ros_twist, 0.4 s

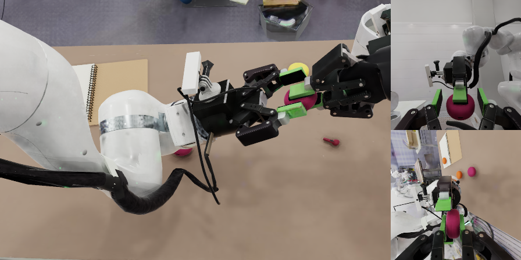R 401 -82 244, 11 87 -49, -6 -48 -87, 25. L 402 -80 258, -9 -87 48, -99 10 0, 63. Camera -12 18 694, 61 10 -78, 7 -99 -8

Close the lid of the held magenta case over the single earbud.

right_twist: {linear: {x: 0.000, y: -0.001, z: 0.020}, angular: {x: -0.91, y: 0.12, z: 0.01}}
right_gripper: {position: 0.000}
left_twist: {linear: {x: 0.000, y: 0.000, z: 0.000}, angular: {x: 0.00, y: 0.00, z: 0.00}}
left_gripper: {position: 0.063}
